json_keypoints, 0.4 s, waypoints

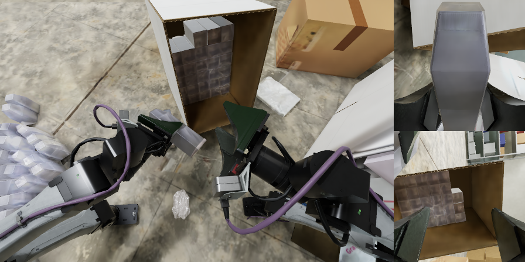R 200 -79 409, 62 78 -8, 21 -6 98, 86. L 240 39 276, 78 -42 -47, 34 -35 88, 49. Camera 54 -6 728, 37 -4 -93, -5 -100 3
{"right": {"points": [125.7, -172.5, 419.3, 189.1, -75.6, 357.6, 211.2, -82.2, 461.1]}, "left": {"points": [146.1, 89.3, 332.2, 251.2, 27.1, 306.6, 228.0, 51.2, 246.1]}}

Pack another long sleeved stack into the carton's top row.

{"right": {"points": [120.1, -175.8, 406.0, 180.5, -81.3, 337.6, 207.3, -83.9, 441.2]}, "left": {"points": [153.6, 83.3, 384.5, 263.3, 37.9, 362.9, 256.0, 40.0, 337.5]}}
